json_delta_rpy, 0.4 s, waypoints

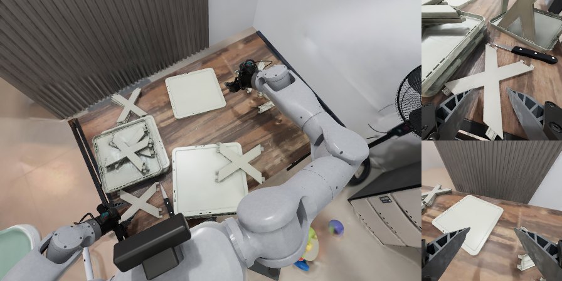R 551 -423 156, 75 27 -61, 35 -94 2, 82. L 241 180 27, 24 -58 -78, -93 -37 -1, 59. Camera 45 -84 935, 34 -16 -93, -43 -90 0

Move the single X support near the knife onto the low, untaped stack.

{"left": {"position": {"x": -1.4, "y": -0.3, "z": -16.3}, "rotation": {"roll": -0.1, "pitch": 0.3, "yaw": 0.2}, "grip": 0.69}}
